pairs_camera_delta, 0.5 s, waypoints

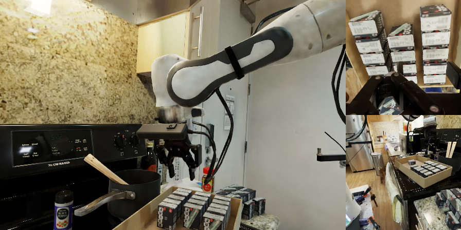R 28 181 623, 15 98 16, -86 5 51, 64. Camera 325, 5 -100 0

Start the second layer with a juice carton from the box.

position x=-59 y=+49 z=-70 rotation rx=+29.7 ry=-7.1 rz=-9.2 grip=-1
